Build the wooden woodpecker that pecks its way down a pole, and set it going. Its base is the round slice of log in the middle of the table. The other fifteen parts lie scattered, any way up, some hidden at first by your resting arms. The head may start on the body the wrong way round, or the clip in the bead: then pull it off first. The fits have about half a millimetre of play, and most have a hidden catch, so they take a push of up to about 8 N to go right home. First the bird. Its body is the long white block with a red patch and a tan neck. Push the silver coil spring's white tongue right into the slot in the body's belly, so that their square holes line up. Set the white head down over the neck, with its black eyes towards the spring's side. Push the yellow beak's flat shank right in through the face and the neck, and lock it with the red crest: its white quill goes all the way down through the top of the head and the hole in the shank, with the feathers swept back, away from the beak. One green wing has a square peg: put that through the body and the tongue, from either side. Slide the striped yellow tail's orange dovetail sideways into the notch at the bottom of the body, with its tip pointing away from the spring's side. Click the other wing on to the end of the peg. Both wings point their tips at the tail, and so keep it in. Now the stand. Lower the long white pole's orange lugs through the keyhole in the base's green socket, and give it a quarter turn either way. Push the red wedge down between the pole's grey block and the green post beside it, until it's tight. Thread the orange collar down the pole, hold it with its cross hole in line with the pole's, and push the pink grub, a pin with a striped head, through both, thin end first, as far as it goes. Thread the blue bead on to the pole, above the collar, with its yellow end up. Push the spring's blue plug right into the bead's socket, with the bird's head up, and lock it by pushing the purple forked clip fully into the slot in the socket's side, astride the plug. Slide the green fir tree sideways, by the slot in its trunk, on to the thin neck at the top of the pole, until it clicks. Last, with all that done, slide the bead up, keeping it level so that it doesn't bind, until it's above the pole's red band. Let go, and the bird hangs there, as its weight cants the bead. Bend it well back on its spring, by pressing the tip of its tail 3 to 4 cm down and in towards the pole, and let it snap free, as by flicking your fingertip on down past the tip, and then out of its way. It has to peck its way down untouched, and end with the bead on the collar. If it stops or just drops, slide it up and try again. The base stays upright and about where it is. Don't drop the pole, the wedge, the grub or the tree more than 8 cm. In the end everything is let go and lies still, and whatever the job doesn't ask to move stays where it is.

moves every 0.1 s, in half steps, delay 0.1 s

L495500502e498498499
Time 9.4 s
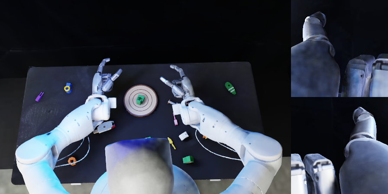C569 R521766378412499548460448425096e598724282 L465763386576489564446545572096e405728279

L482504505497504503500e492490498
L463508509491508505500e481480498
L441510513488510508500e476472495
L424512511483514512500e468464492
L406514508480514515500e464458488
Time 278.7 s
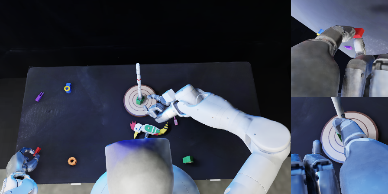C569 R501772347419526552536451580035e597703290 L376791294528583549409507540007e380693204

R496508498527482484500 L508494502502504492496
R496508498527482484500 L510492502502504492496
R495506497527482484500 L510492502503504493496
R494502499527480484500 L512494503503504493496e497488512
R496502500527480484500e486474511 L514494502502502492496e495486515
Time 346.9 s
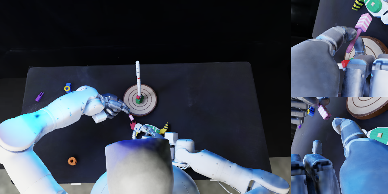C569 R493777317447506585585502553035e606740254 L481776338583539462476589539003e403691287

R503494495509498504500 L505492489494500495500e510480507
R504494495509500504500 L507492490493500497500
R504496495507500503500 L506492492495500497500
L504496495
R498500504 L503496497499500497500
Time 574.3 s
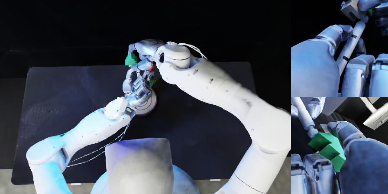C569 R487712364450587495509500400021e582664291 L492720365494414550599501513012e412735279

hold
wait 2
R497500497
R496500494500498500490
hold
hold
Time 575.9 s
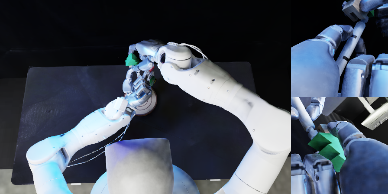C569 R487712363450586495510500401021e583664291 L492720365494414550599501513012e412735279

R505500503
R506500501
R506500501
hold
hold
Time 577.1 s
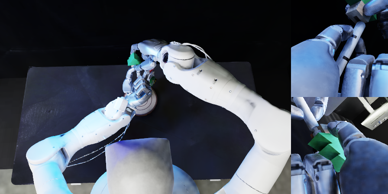C569 R489712364449586495511500401021e584664290 L492720365494414550599501513012e412735279

R506500501
R508500502
R508500502 L498500499
R508500502
R507500503
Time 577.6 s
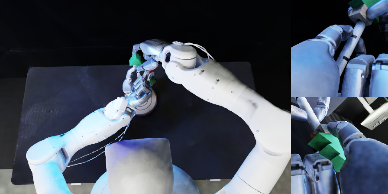C569 R491712364449586494511500401021e585665290 L492720365494414551599501513012e412735279

R507500503 L498500499
R508500502 L496500498
R508500502
R505500503
R505500504
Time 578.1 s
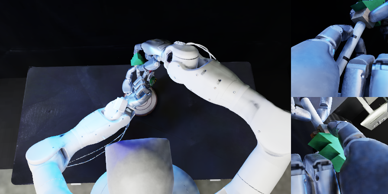C569 R492712364449586494511500401021e586665289 L492720365494414551599501513012e412735279

R505500504
R505500504 L497500501
R505500504 L496500500
R505500504 L496500500
R505500504
R505500504
R505500504
R505500504
R505500504
R505500504
R505500504
R503500503 L499500502
R500500504 L503500503
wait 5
R500500500500500500529 L500500500500500500531
R500500500500500500529 L501500498500500500531
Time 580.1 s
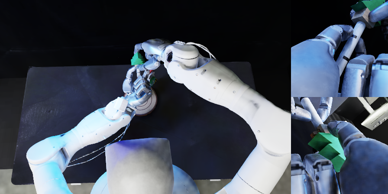C569 R492712364450586495511500401022e586665289 L492720365494414550599501513014e412735280

R500500500500500500519 L501500498500500500521
hold
hold
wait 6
R504490500
R511480501
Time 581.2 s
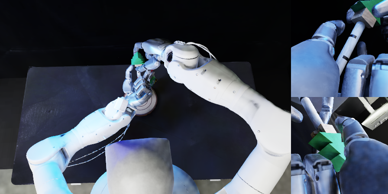C569 R493711364450586495511500401043e586665289 L492720365494414551599501513037e412735279

R514474502
R514474502
R514474502
R513476501
R506486501
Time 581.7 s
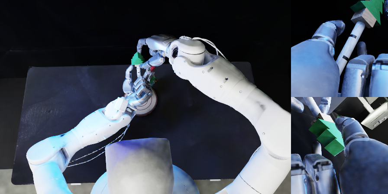C569 R496705365450586495511500401043e588663287 L492720365494414551599501513038e412735279

R502496501
hold
hold
R524500505493502510500e520516496
R583502516479506532500e559548485
R633506522471510548500e584570470
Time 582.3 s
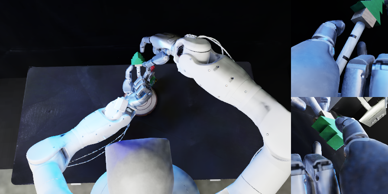C569 R501704365443582491510496401043e591665286 L492720365494414551599501513038e412735279

R616508516478510538500e567558469
R550504505491506516500e526526486
R508500502
hold
hold
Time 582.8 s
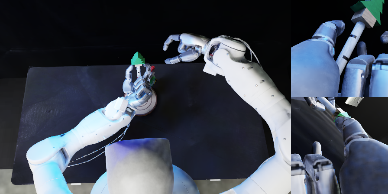C569 R519705368427567485507485401043e603676282 L492720365494414551599501513038e412735279

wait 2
R508524506498502504500e503512503
R528582520493506515500e507542508
R555648525489510524500e514574508
R573684514486514525500e516588503
R572674496489514519500e515580496
R550616488493508510500e510552493
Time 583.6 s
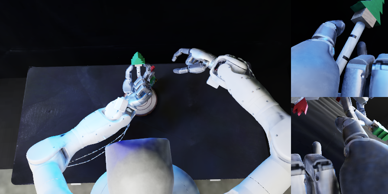C569 R531737372416552487502479402043e605689283 L492720365494414551599501513038e412735279

R520544494e503520497
R504506500
hold
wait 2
L499506497
L501512494
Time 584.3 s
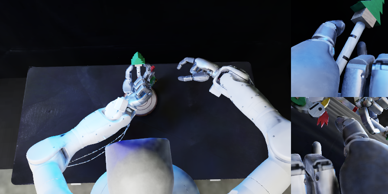C569 R536747371414550488500477403043e606695282 L492720365494414550599501513038e412735279

L502514492
L501512494
L501510494
L503508495
L503508495
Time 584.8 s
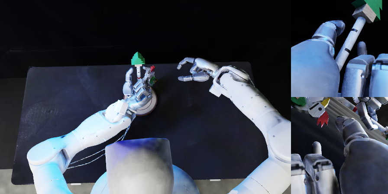C569 R536747371414550488500477403043e606695282 L492723363494414551599501514038e412736279

L500508496
L500508496
L502506496
L502506496
L502506496
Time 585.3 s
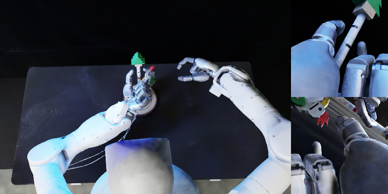C569 R536747371414550488500477403043e606695282 L492725362494414551599501514038e413736278

L502506496
L502506496
L502506496
L501506494
L501506494
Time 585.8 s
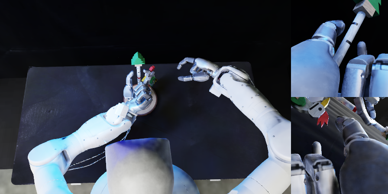C569 R536747371414550488500477403043e606695282 L492726361494414551599501514038e413737278

L502506496
L501504498
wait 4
L501500498e498500499
L503492493505502504500e495500496
L505484485509506509500e491502491
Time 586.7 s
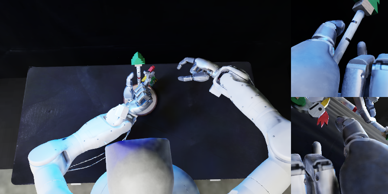C569 R536747371414550488500477403043e606695282 L493727360495413550599501513038e412738277

L506478477515508511500e486502487
L507474470519508515500e485504484
L510470465521510521500e481504480
L509472460526510525500e477502478
L507476455529508529500e476502476
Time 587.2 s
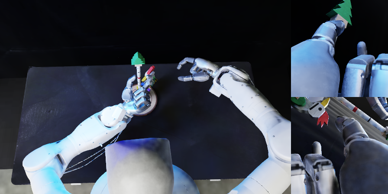C569 R536747371414550488500477403043e606695282 L495720352512407534599515506038e408738273

L506480452531506534500e473502472
L506488454531504538500e472500470
L503498460531502543500e472498470
L499508464531500547500e472496470
L494516471532496550500e471494467
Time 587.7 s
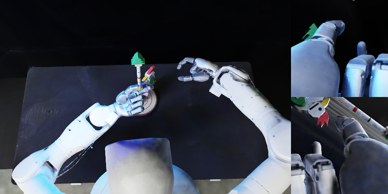C569 R536747371414550488500477403043e606695282 L497717340547412504587548511038e401738265

L488524479531490552500e471492467
L481528489529488553500e473492468
L473530496527486552500e475490469
L467532505526482549500e476488471
L461530513524480548500e477488474
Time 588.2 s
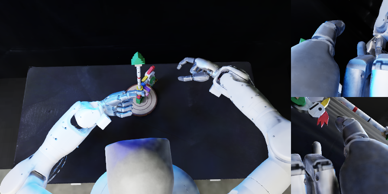C569 R536747371414550488500477403043e606695282 L492724336584447491552577537038e394736257

L457524518523480546500e480488476
L456518519521480540500e483488479
L458514520519482535500e484488482
L460510519517484530500e487490485
L467504515513486524500e491492487
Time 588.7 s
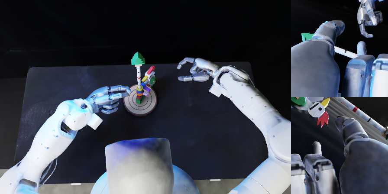C569 R536747371414550488500477403043e606695282 L481730341599485501512580559038e389733251

L475502511508488517500e493494490
L486500507505494509500e495496496
L495500502e498498499
hold
hold
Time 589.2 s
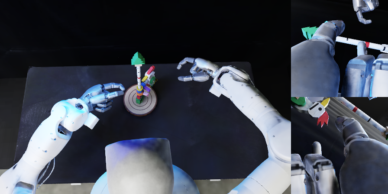C569 R536747371414550488500477403044e606695282 L476730343600495507500577564038e388732249

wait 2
L499500502e500502500
L499510506501496503500e503506499
L499522511504492506500e507510499
L500530513505492509500e510516498
L501540518504490511500e514522498
L499548522506486511500e517526497
L499552522507484514500e520528494
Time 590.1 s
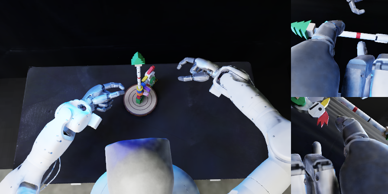C569 R536747371414550488500477403044e606695282 L476738347599503515488573567038e391736249

L499556522509484515500e523530493
L497558521510482516500e526534492
L497558521513480519500e529536489
L498556519513480519500e532536488
L500554515514482517500e533536486
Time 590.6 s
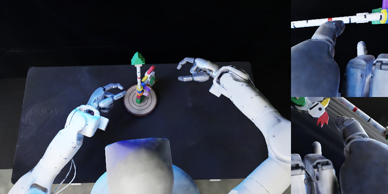C569 R536747371414550488500477403044e606695282 L475753353593516533464562570038e398744246

L499550513516482518500e536534484
L500546509517480521500e537534482
L503542503519482522500e538532480
L504534500518484519500e539530476
L506528496518484517500e539528476
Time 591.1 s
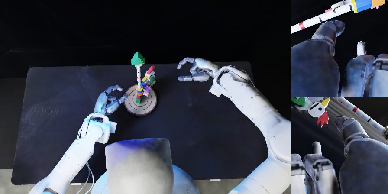C569 R536747371414550488500477403044e606695282 L475766356581527552441540570038e407753242

L508522493520484518500e539526476
L511518490518486517500e538522475
L512514488517488515500e537520477
L513508486517490515500e534516478
L516504485516492514500e531514481
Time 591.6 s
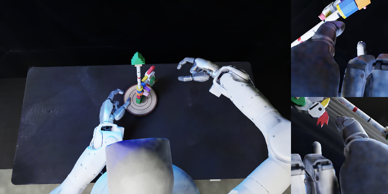C569 R536747371414550488500477403044e606695282 L477770353568528568427516567038e417760235

L515502487515494511500e528512482
L512502488511494509500e523510484
L509500489509494509500e518506489
L509500491506496505500e513504491
L507500494e509502495
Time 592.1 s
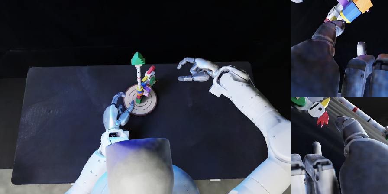C569 R536747371414550488500477403044e606695282 L480770350561526574423501563038e423762231

Le503502497
hold
hold
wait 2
L506504507502500501511
L509506513502500501511
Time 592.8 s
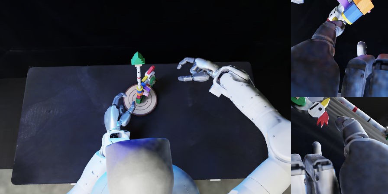C569 R536747371414550488500477403044e606695282 L481771350561526575422500563040e425763231

L511502514500500500505
L510502511e535510496
L510504511e536510493
L511504509
L507500510
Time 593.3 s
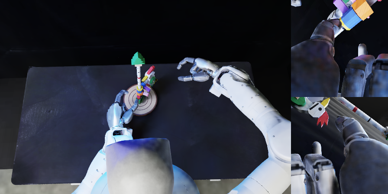C569 R536747371414550488500477403044e606695282 L483772353561526575422500563047e431764232

L507500508
L508502506e523504497
L506502507e525504494
L506502505
L505500504
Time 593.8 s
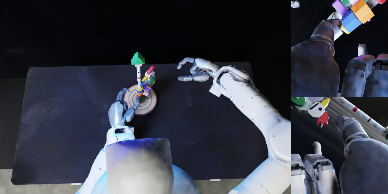C569 R536747371414550488500477403044e606695282 L485773355561526575422500563047e435765232

L505500504
L506502505
L506502507
L504500506
L505500504
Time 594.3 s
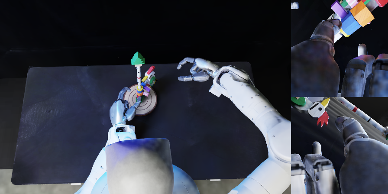C569 R536747371414550488500477403044e606695282 L486773357561526575422500563047e436765234

L506500505
L506500505
L505500504
L503500503
hold
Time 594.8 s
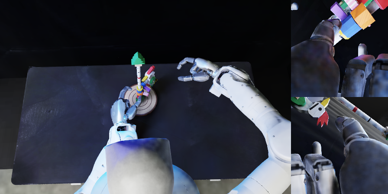C569 R536747371414550488500477403044e606695282 L487774358561526575422500563048e437765235

hold
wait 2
L505500504500500500493
L509502509502500501493
L509500509
L508500506
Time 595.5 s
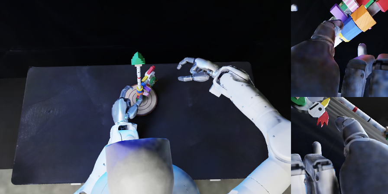C569 R536747371414550488500477403044e606695282 L488774359561526575422499563043e438765236

L508502506
L506500505
L505500504
L504502506
L504502506
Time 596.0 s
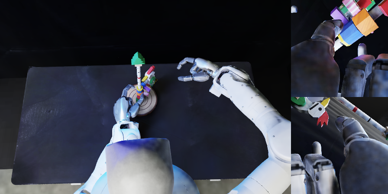C569 R536747371414550488500477403044e606695282 L490774361561526575422499563043e439765238

L505500504
L505500504
L504502506
L504502506
L505502504
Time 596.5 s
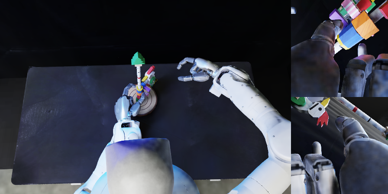C569 R536747371414550488500477403044e606695282 L491775362561526575422499563043e440765240

L505502504
L504500506e494498513
L505500504e492498514
hold
hold
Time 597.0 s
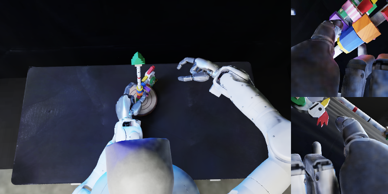C569 R536747371414550488500477403044e606695282 L492775363561526575422499563043e440765242

hold
hold
L499502502500498500460
L499500502500500500460
L500500500500500500479
L500500500500500500479
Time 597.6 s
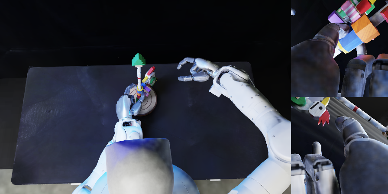C569 R536747371414550488500477403044e606695282 L492775363561526575422499563025e440765242

L500500500502500501479
hold
hold
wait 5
L500488500500506500490
L500476500500512500490
